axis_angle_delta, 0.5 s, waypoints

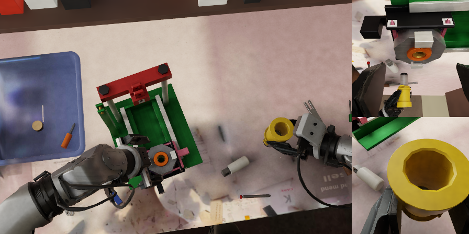R 285 -211 73, 41 75 -52, 87 -49 -1, 42. L 248 56 96, 15 -48 -87, 97 26 3, 74. Camera 107 22 899, 27 -3 -96, -9 -100 0

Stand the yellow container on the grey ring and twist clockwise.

right position: 0.4 0.2 1.5; rotation: 0.45 -0.82 0.35 1.5; gripper: 0.0
left position: 0.0 0.0 0.0; rotation: 0.76 -0.53 -0.37 0.1; gripper: 7.5
